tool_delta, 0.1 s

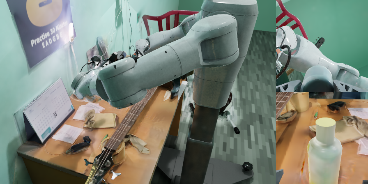R -49 689 1054, -32 37 -87, -94 0 34, 78. L -71 483 968, 46 -7 88, 34 -91 -25, 29. Camera 775, 0 57 82, 100 0 0

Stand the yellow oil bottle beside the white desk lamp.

R499502508504501498489 L500500500500500500471
